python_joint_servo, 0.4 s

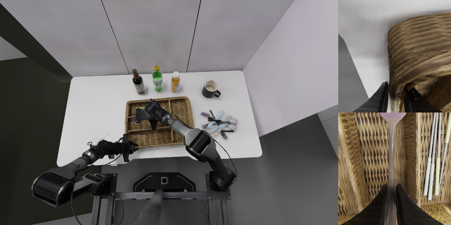R joints 48 129 -107 -4 68 -42, 329 37 101, 10 6 -99, 99 1 10, 7. L joints -21 81 -19 -68 28 -52, 175 140 68, 15 -52 -84, 99 7 13, 17. Camera 29 -39 1012, 35 -1 -94, -2 -100 1
right.servo_j([0.846, 2.247, -1.868, -0.065, 1.184, -0.738])
right.gripper.move(0.007)
left.servo_j([-0.375, 1.407, -0.340, -1.181, 0.491, -0.900])
left.gripper.move(0.017)

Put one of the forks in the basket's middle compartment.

right.servo_j([0.851, 2.314, -1.804, -0.094, 1.051, -0.730])
right.gripper.move(0.000)
left.gripper.move(0.008)
